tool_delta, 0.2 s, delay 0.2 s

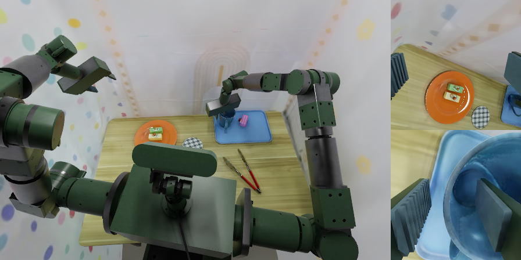R 125 860 669, 1 97 25, 94 -9 32, 38. L -366 585 617, 12 81 58, 85 -38 36, 86. Camera 949, 0 83 56, 100 0 0

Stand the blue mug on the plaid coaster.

R498499504500500500462 L498501500
